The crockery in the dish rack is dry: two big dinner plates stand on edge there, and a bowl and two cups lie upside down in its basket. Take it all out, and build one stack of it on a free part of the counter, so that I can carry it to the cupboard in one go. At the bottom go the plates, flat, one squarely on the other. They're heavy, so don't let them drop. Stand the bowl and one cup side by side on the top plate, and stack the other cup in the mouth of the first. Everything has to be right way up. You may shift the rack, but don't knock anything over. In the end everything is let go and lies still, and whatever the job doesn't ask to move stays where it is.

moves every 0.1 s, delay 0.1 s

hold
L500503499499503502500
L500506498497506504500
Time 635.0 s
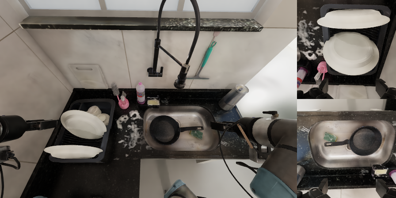C556 R579615296498588547400497500087 L398611294501587550400503498087

L500510497495511506500
L500514496493515509500
L499517495491520511500
L499520494490524512500
L499523492488528513500
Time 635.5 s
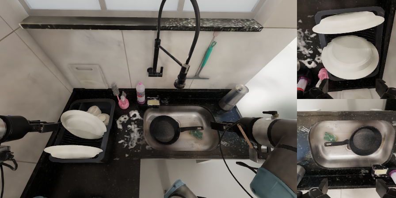C556 R579615296498588547400497500087 L398614294500589545401496510087

L499525490487531514500
L498527489485535514500
L498528487484537514500
L498528486483539513500
L498528484483541512500
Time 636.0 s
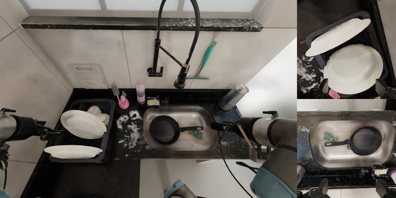C556 R579615296498588547400497500087 L397622291500595532411485543087

L498527483482542510500
L498526482482542508500
L498525482482542506500
L498523482483541505500
L498522482484540503500
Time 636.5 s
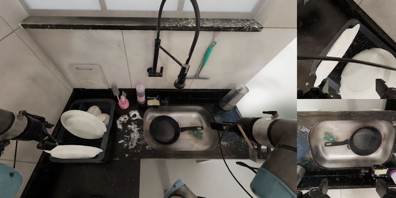C556 R579615296498588547400497500087 L397629286499599516436488576087

L498520482485538502500
L498517483485535500500
L499515484487532499500
L499512486488528498500
L499510488490524498500
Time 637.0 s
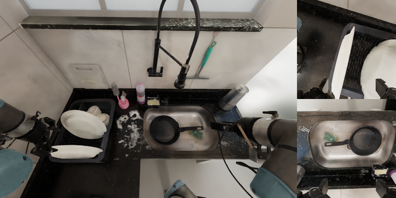C556 R579615296498588547400497500087 L396636280500600498474502596087

L500508490492519498500
L500505493494513498500
L500503495496508499500
L500502497498505499500
hold
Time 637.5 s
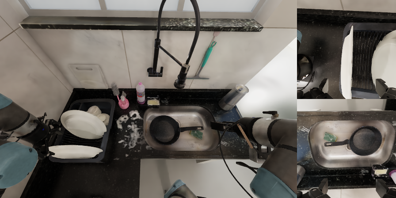C556 R579615296498588547400497500087 L396638278500600490492510599087

hold
hold
hold
hold
L500510499
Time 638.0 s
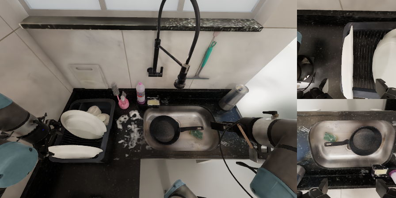C556 R579615296498588547400497500087 L396638277501599490494510599087

L500528497
L499537496
L499532497
L500523498
L500513499
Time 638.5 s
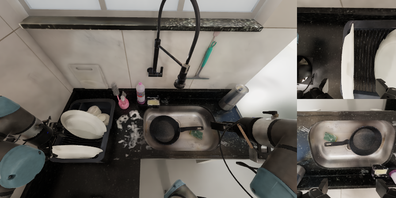C556 R579615296498588547400497500087 L396645277501599489494511599087

L500506500
L500502500
hold
hold
hold
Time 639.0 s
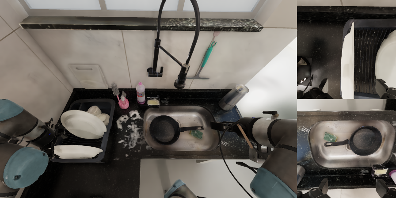C556 R579615296498588547400497500087 L396648276501599489494511599087

L500500500500499500460
L500500500500499500460
L500500500500500500460
hold
L500500500500500500460
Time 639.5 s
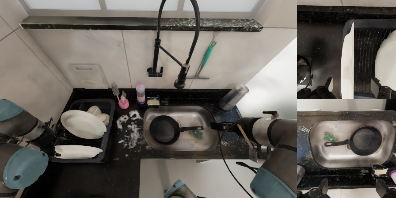C556 R579615296498588547400497500087 L396648276501599490493510599066

L500500500500500500460
L500500500500500500460
L500500500500500500460
L500500500500500500466
L500500500500500500480
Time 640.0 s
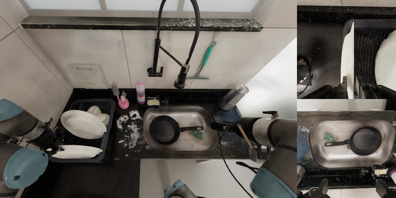C556 R579615296498588547400497500087 L396648276501599490493510599014

L500500500500500500492
L500500500500500500492
L500491500500500500492
L500482500
L500458500
L500436500
L500419501
